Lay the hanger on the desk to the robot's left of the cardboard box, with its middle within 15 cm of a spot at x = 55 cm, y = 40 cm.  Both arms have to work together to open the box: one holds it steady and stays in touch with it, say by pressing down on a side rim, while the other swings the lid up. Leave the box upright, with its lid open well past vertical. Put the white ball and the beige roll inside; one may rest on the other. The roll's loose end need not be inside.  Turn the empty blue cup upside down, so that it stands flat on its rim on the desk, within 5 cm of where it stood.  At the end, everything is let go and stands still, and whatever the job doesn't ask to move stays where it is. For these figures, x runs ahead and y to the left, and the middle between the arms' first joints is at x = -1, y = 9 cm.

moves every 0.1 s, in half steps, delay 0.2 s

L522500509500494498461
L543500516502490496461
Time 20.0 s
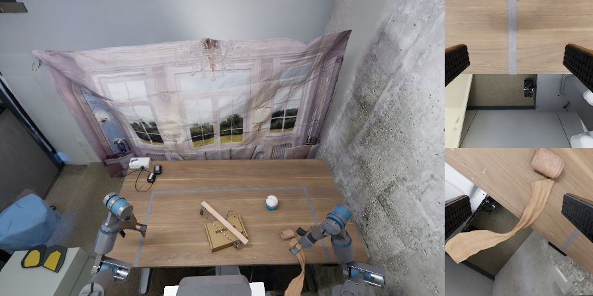C546 R595780353496598520575490565092e637755317 L392789364499600500600501503093e378758319

L571500527502486494472
L591502534502480494492e543492524
L606502541502476492500e549490526
L612500543504476490500
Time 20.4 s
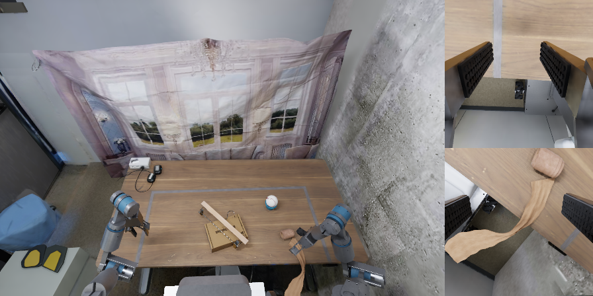C546 R595780353496598520575490565092e637755317 L405790369502600502599498515052e386758322

L618500545504476490500
L618502545502474492500
L616500545502474492500
L616500545504476490500e553480518
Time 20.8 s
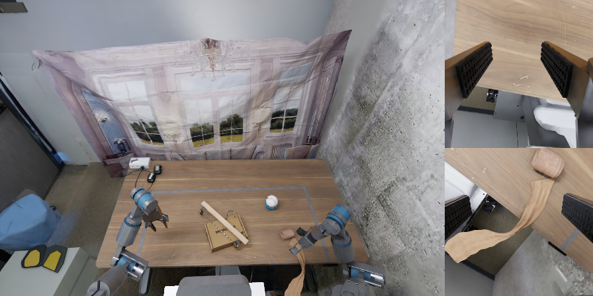C546 R595780353496598520575490565092e637755317 L428791379507600505594492534053e398756327

L618502545504476490500e545476518
L616502545504476492500
L616504545504476492500
L616508543502478492500e545466518
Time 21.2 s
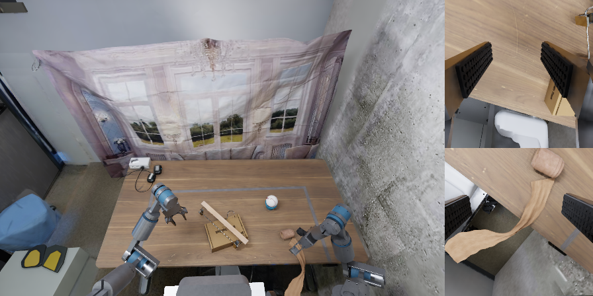C546 R595780353496598520575490565092e637755317 L452792389512599510585485551053e410752330

L616510543502480492500e537458522
L612510543502480494500
L602510539502482494500
L597508534502484494500e537454516
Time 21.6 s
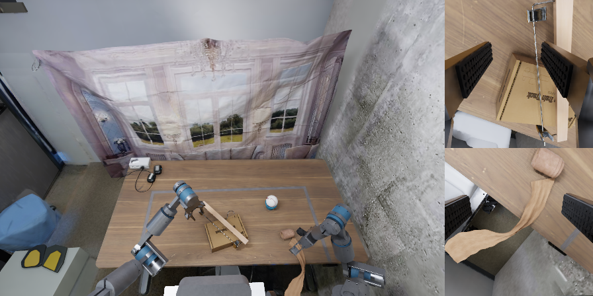C546 R595780353496598520575490565092e637755317 L476795398515598514574480564053e420745334

L571506525502488496500e517456519
L549502518502492496500
L526500507
L512496501e500490506
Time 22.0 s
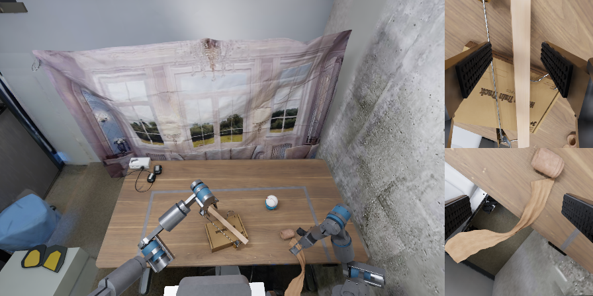C546 R595780353496598520575490565092e637755317 L491797405516597518567476570053e427738336

L504496498e496490506
hold
L502498498
L502498498
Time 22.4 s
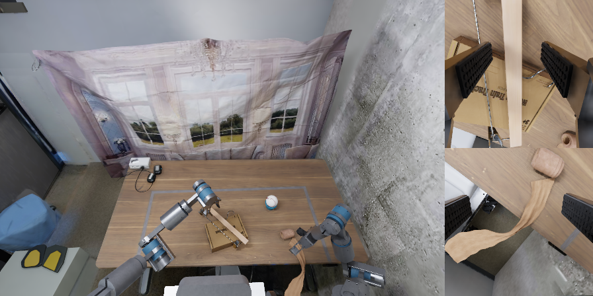C546 R595780353496598520575490565092e637755317 L492797405517597518567475570053e427737336

hold
L502520498
L504540498
L504554500e484502505
L506558504500500502500e482494509
L504550504
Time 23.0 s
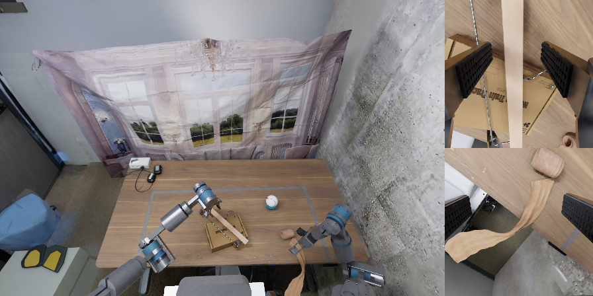C546 R595780353496598520575490565092e637755317 L494803405517597518566475571053e427738336

L506536506
L504520504
L500506500e496492506
L500500500e494492506
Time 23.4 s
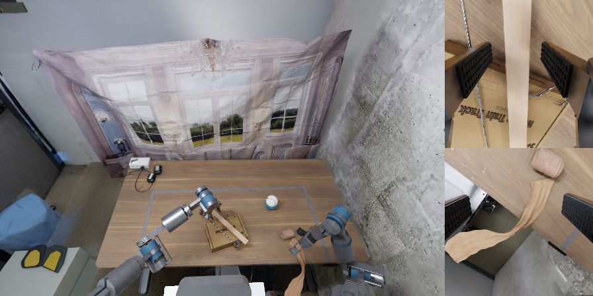C546 R595780353496598520575490565092e637755317 L494811406516597518566476571053e425738337

hold
hold
hold
hold
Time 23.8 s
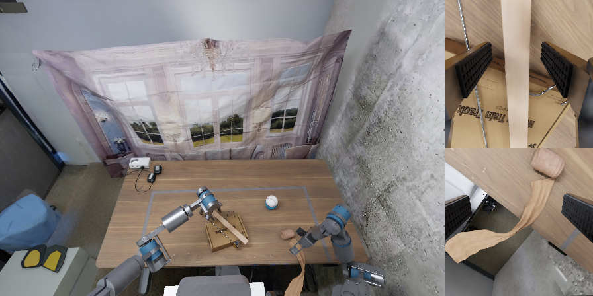C546 R595780353496598520575490565092e637755317 L495811406516597518567476570053e425737337

L500500500500500500460
L500500500500500500460
L500500500500500500460
L500500500500500500473
L500498500500500500473
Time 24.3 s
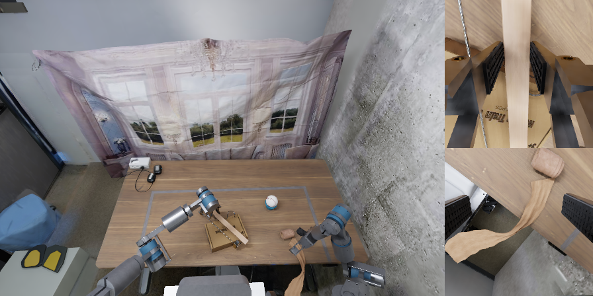C546 R595780353496598520575490565092e637755317 L495811406516597518567476570028e425737337

L500500500500500500473
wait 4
L500482500
L500466500
L492440502
L484422501
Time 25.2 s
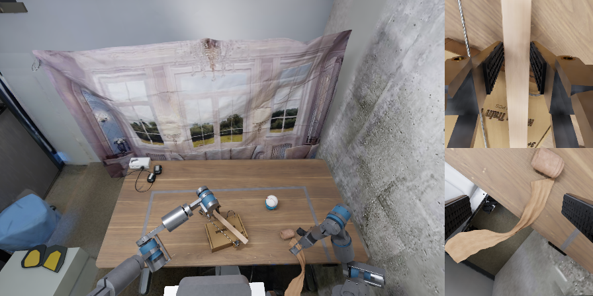C546 R595780353496598520575490565092e637755317 L494808406516597518567476570028e424735338

L442446499496500504490e453470522
L400478498494500506490e425486519
L376498500494498508490
L376506498494498506490
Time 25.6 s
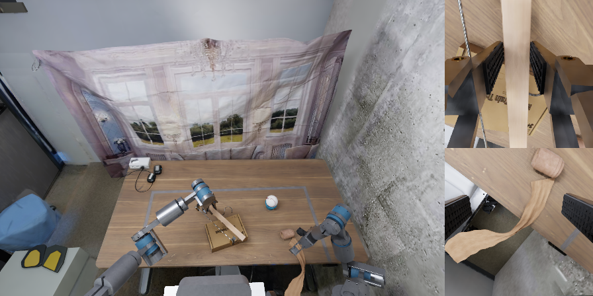C546 R595780353496598520575490565092e637755317 L483797405514598515567479571028e416732341

L374508496492500506490
L374510496492500508490
L374508496494498508490
L374508496494498506490
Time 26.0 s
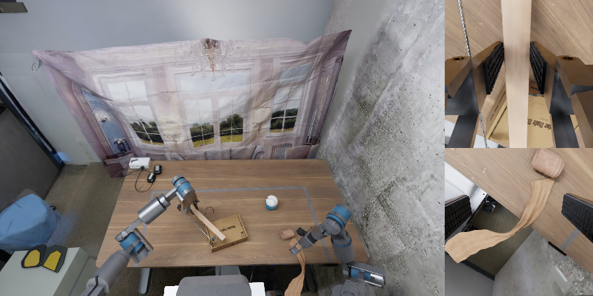C546 R595780353496598520575490565092e637755317 L457798405509599510568486572028e400733341

L374508496492500506490
L376508496492500506490
L378508497494498506490
L376508496494498508490e449500484
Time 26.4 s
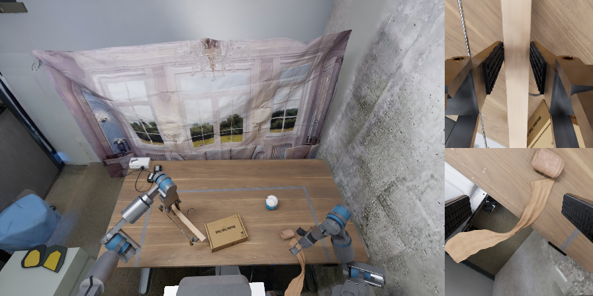C546 R595780353496598520575490565092e637755317 L431800404505600505569493572028e386734339

L398526497494498506490e463508484
L420546496496498504490
L456562498
L482568499
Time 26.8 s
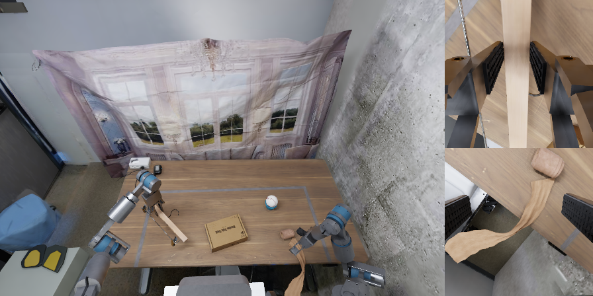C546 R595780353496598520575490565092e637755317 L409805403501600501569499573028e377735336

L496566498
L500560498
L500544498
L500530500
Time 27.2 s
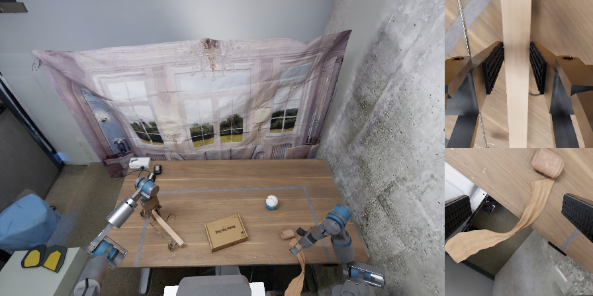C546 R595780353496598520575490565092e637755317 L406819404501600501568499573028e375739333

L500516500
L500504500
hold
hold
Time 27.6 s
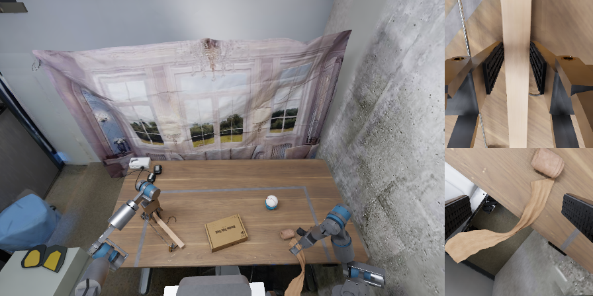C546 R595780353496598520575490565092e637755317 L406823403501600500568499574028e376741332

R488504501498502500460 L500500500500500500519
R478506501496504502460 L500498500500500500519
R468508503494504502460e495490518 L500496500500500500517
R462512502492504502460e497486520 L500494500
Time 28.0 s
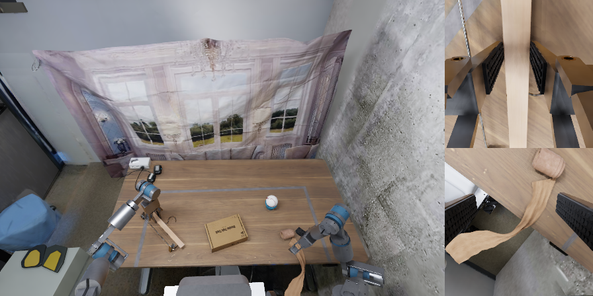C546 R592781353496598519576491564064e636755319 L406823403501600500568499574042e376741332

R452514506492504504460 L500476500
R442516505490506504466 L500462500
R434518505488508503484 L502434500500502500500
R430520505488508503500e457498530 L504412500
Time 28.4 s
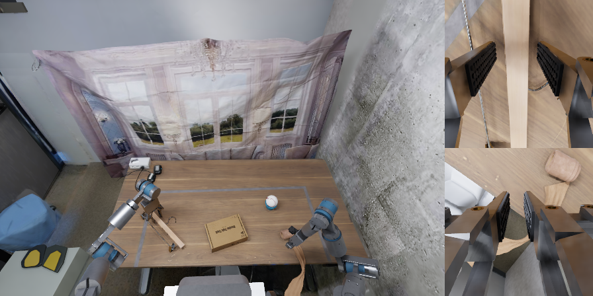C546 R583784353494599512579497561000e631754324 L407819403500600501568499573045e375739333

R430520505486508503500e461496528 L529416487502522504500
R430520505486508503500 L551428472504542506500
R428520507488510503500 L574460457504560508500
R428520505488510505500 L590488448504572510500
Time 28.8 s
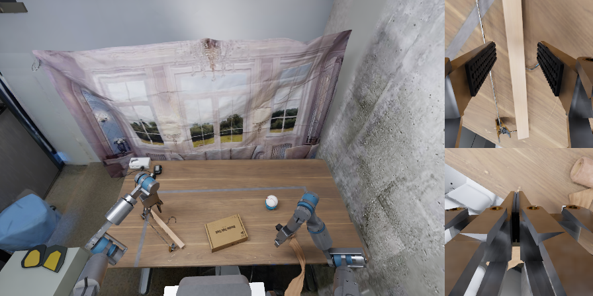C546 R570788354493600503583504556000e622755329 L410803402498600502576500565045e376735335

R428520505486508505500 L599502444503578512500
R428520505486508503500 L597504444505578512500e548528502
R428520505488508503500 L597504444506578510500e556536498
R428522505488508503500 L599504444504576510500
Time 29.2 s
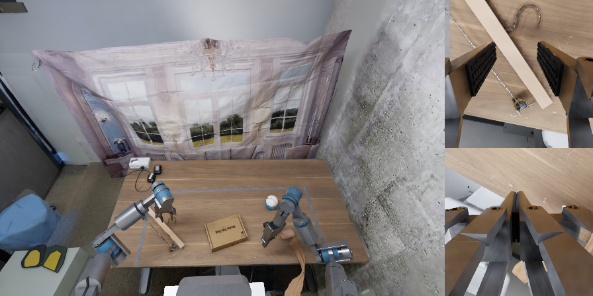C546 R555792355489599494587512549000e611756332 L429800391493599507598506517045e381736337

R430524505488508503500 L599502444503576512500
R430524505488508503500 L598502446505578512500e568530495
R432526505490508504500 L598502446506578510500e573538487
R432526505490508504500 L599504442504576510500
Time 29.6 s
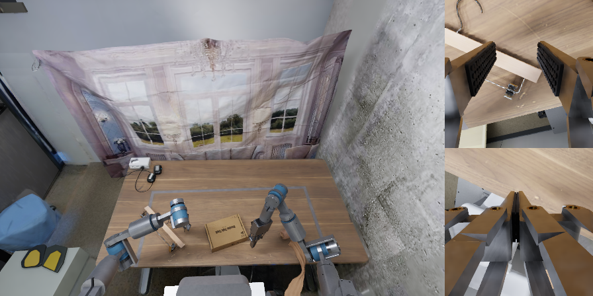C546 R539797357486598485589519541000e600757334 L452801378490598517587517453045e394741337

R438524503492506504500 L594502446506574510500
R444522503492504502500 L592502448506572510500e598570450
R454520504494504502500e452506492 L588516462504552506500e597570440
R460516502494504502500e456508490 L583526478502534504500
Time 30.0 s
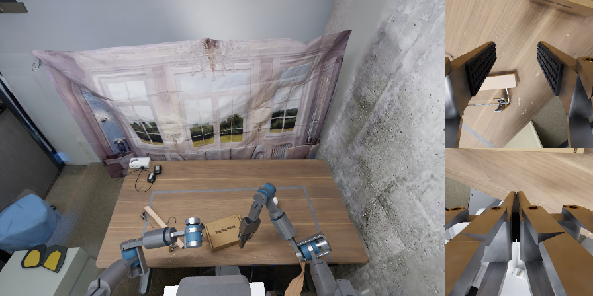C546 R527802358483596480591523535000e592757335 L469801369493597524551524418045e407747334

R470512499496504502500 L558530497500518502500
R478508501498502502500 L540528504
R490506502 L520514505e521508487
L506504500e512508491
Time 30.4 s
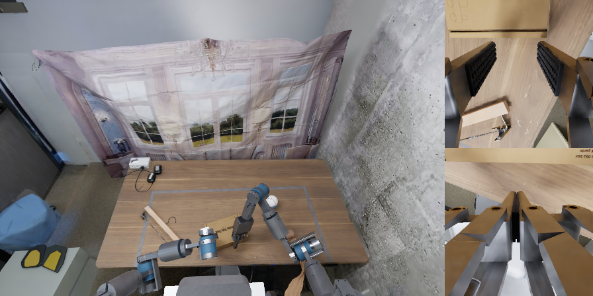C546 R519805358481596477591525532000e585758334 L485807365496596526531526409045e423757325

hold
hold
hold
R500512502 L498506500500500500460
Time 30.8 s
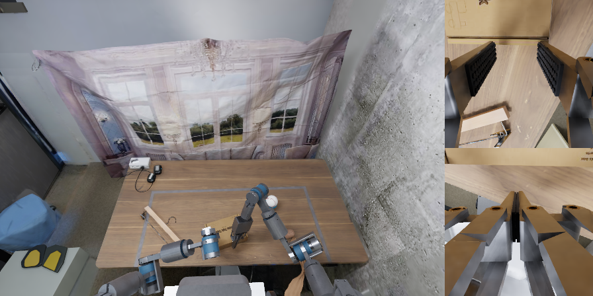C546 R519805358481595477591526531000e584758334 L486808365497596526531526408045e424758324

R498526502 L498512502500498500460
R500542502 L498514502500498500467
R500550502 L498512500502500500487e509518480
R500552502 L498510500e511520476
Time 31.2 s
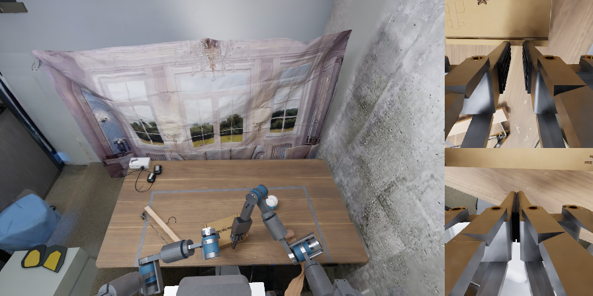C546 R518810359481595477591526532000e584759332 L486809365497596526531526409000e424759323

R498552502e491518480 L498508498
R498542504e487514483 L498506498
R498532504 L498506498
R498520508 L498506498e509510486
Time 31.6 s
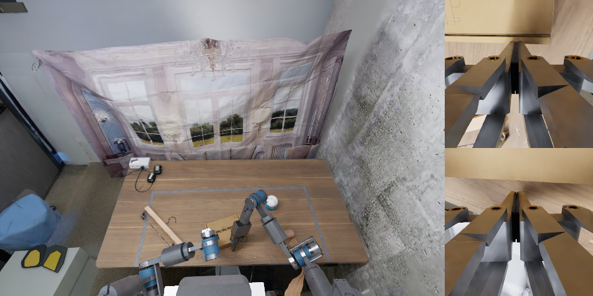C546 R519821360481595477591525532000e585762329 L485811366496596527531527409000e425761320

R496510510 L500504496e511512482
R498504506 L500504496
hold
hold
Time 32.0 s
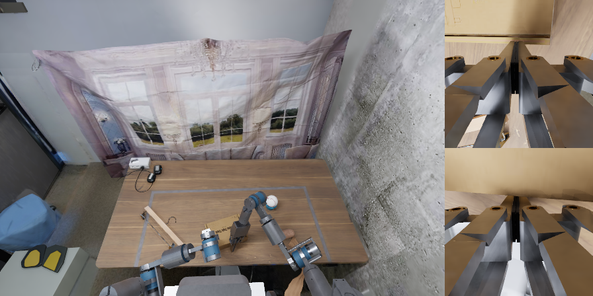C546 R518823361481595477591526531000e584763329 L485811366496596528532527409000e426763318

hold
R498498504498500498500
R496496510
R496488510
R498482506
